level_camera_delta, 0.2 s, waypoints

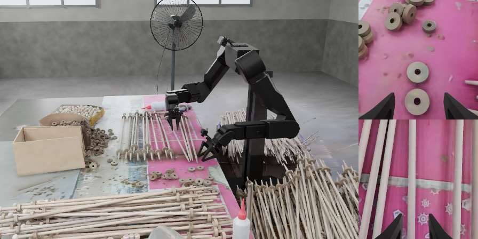R -26 754 1917, 9 86 -50, -98 -1 -21, 26. L 107 748 1530, -72 65 -25, -32 0 95, 50. Camera 811, 0 34 94, 100 0 0

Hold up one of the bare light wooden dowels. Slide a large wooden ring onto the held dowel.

R500504506502501500499 L498501501500501501499
